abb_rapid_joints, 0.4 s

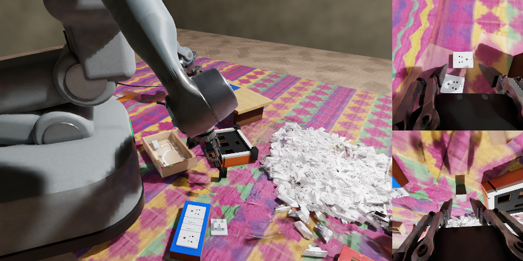R joints -35 58 -55 98 -76 -16 -76, 322 -117 69, 34 -16 -93, 43 90 0, 44. L joints 41 -43 9 -47 -88 15 -24, 507 631 55, 44 38 -81, 65 -76 0, 73. Camera -5 -793 663, 28 81 -51, 95 -32 0
T_ROB_R: MoveAbsJ [-35.0,58.4,-55.5,97.7,-76.5,-16.1,-75.5], vmax, fine, tool0;
T_ROB_R: g_MoveTo 44.3;
T_ROB_L: MoveAbsJ [41.5,-43.5,9.1,-47.1,-87.6,15.2,-24.5], vmax, fine, tool0;
T_ROB_L: g_MoveTo 73.3;

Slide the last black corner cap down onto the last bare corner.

T_ROB_R: MoveAbsJ [-34.6,59.0,-56.6,95.2,-75.2,-16.4,-73.4], vmax, fine, tool0;
T_ROB_R: g_MoveTo 45.1;
T_ROB_L: g_MoveTo 73.5;
